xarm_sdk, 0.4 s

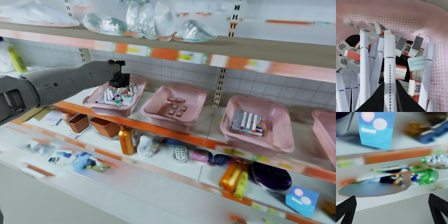R 600 -277 -201, 79 -8 -61, 1 -99 14, 89. L 660 756 114, 58 38 -71, 55 -83 1, 13. Base. Head 33 36. Camera 112 80 546, 66 46 -59, 57 -82 1
right.set_servo_cartesian([600.0, -277.5, -200.5, 167.2, -51.0, 10.8])
right.set_gripper_position(844)
left.set_servo_cartesian([660.1, 755.6, 114.1, 179.6, -44.4, 33.9])
left.set_gripper_position(123)
base.move(0.0, 0.0, 0.0)
head.move(33.1, 36.0)

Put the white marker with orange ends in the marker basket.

right.set_servo_cartesian([600.0, -277.7, -200.6, 167.2, -51.0, 10.8])
right.set_gripper_position(842)
left.set_servo_cartesian([620.5, 719.9, 130.4, 180.2, -48.3, 33.1])
left.set_gripper_position(0)
base.move(0.0, 0.0, -0.1)
